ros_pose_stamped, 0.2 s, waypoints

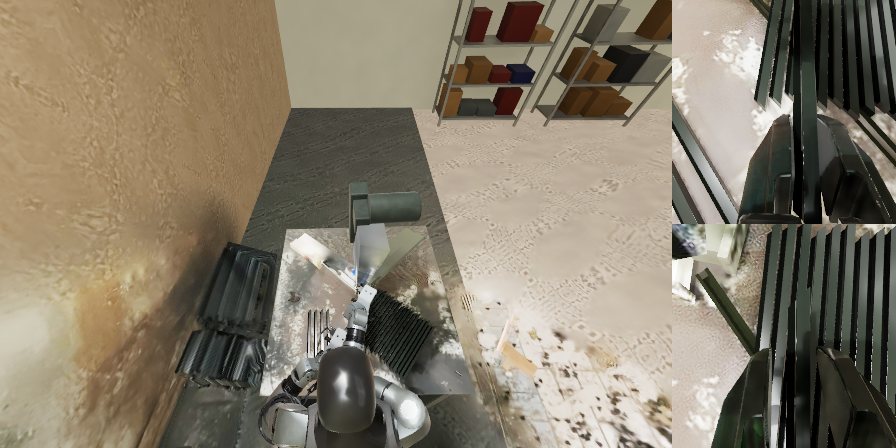R 382 -84 72, 48 -35 -80, -58 -81 1, 23. L 263 1 62, 64 -48 -60, -59 -80 0, 12. Camera -53 14 1055, 66 1 -75, -1 -100 -3
right_pose: {position: {x: 0.3818, y: -0.0836, z: 0.0720}, orientation: {x: 0.904, y: -0.290, z: 0.297, w: 0.098}}
right_gripper: {position: 0.0234}
left_pose: {position: {x: 0.2628, y: 0.0015, z: 0.0620}, orientation: {x: 0.849, y: -0.279, z: 0.426, w: 0.141}}
left_gripper: {position: 0.0123}

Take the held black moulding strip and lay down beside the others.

right_pose: {position: {x: 0.3786, y: -0.0966, z: 0.0890}, orientation: {x: 0.905, y: -0.291, z: 0.295, w: 0.101}}
right_gripper: {position: 0.0238}
left_pose: {position: {x: 0.2628, y: 0.0015, z: 0.0593}, orientation: {x: 0.847, y: -0.275, z: 0.431, w: 0.143}}
left_gripper: {position: 0.0004}
